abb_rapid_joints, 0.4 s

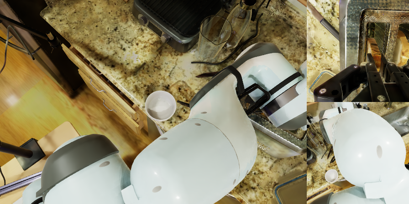R joints -22 17 14 -104 -7 124 65, 633 -99 222, 4 -3 -100, 93 36 2, 14. Camera 238 -47 1018, 17 22 -96, 79 -61 0
MoveAbsJ [-21.6,16.8,13.9,-103.6,-7.3,123.9,64.8], vmax, fine, tool0;
g_MoveTo 13.5;

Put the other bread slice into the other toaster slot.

MoveAbsJ [-20.6,19.9,13.1,-102.8,-9.4,125.7,67.1], vmax, fine, tool0;
g_MoveTo 12.6;
